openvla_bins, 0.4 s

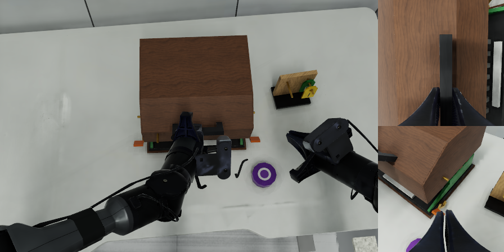R 207 23 812, -52 -37 77, 77 -59 24, 0. L 15 12 837, 23 -44 87, 3 89 45, 9. Camera 946, 0 -37 -93

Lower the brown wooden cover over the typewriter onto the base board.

128 128 128 128 128 128 0 128 135 143 128 128 128 0
